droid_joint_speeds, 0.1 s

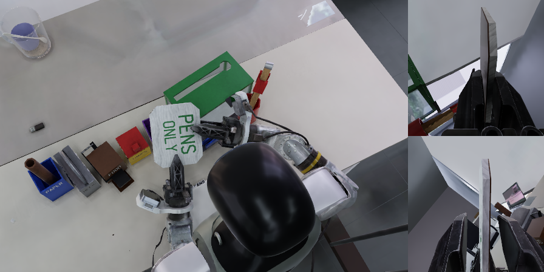R joints -2 -31 8 -29 91 26 19, 248 -21 210, 49 82 28, 60 -9 -79, 27. L joints 10 25 -45 -19 -89 -27 -43, 218 42 177, 72 -37 59, -60 10 79, 6. Camera -51 124 968, 34 -19 -92, -49 -87 0

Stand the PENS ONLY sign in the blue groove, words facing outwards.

[-0.02, 0.00, 0.02, 0.03, -0.01, -0.01, -0.01, 0.68, 0.00, 0.00, 0.00, 0.00, 0.00, 0.00, 0.00, 1.00]
